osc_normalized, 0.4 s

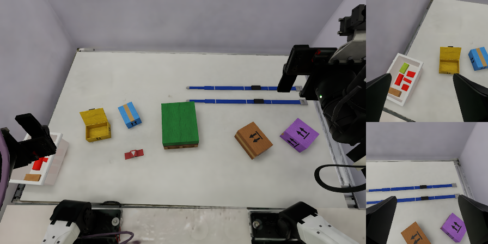R 302 -263 394, 98 -13 -17, -11 -99 13, 92. L 171 369 318, 88 36 -30, 35 -93 -11, 92. Camera 9 3 706, 45 1 -89, 2 -100 -1

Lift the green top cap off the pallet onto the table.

[0.036, 0.293, -0.243, -0.089, 0.070, 0.579, -0.33, 0.187, -0.321, -0.158, 0.040, 0.017, -0.567, -0.33]
